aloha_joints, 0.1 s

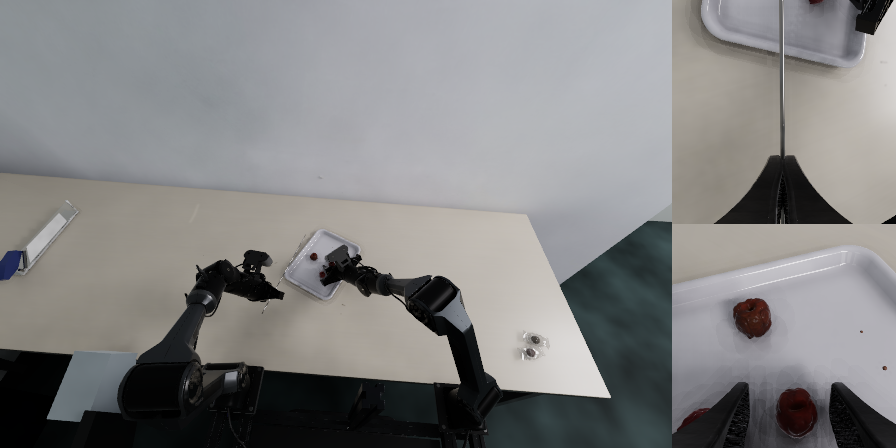R joints 43 129 -71 0 -16 -1, 401 79 26, 59 55 -60, 68 -73 0, 46. L joints 6 70 -38 -30 55 36, 224 237 139, 25 -36 -90, -28 -91 29, 1. Camera -116 30 919, 62 4 -79, 7 -100 1
[0.097, 1.223, -0.659, -0.517, 0.957, 0.626, 0.01, 0.742, 2.256, -1.235, -0.002, -0.277, -0.019, 0.46]

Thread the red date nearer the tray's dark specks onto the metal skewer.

[0.137, 1.191, -0.635, -0.546, 0.988, 0.661, 0.00, 0.740, 2.269, -1.242, 0.007, -0.285, -0.021, 0.45]
